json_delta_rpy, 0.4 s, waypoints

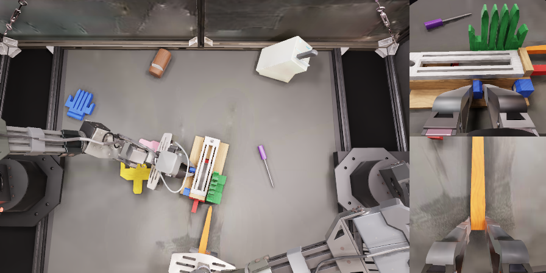R -178 -5 26, -1 1 -100, -20 -98 -1, 17. L 41 25 26, -23 -80 -56, -96 28 -1, 12. Camera -3 0 769, 18 -2 -98, 0 -100 2

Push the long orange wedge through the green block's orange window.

{"right": {"position": {"x": 13.6, "y": -8.4, "z": -4.7}, "rotation": {"roll": 0.5, "pitch": -0.2, "yaw": 0.0}, "grip": 0.00}, "left": {"grip": 0.00}}
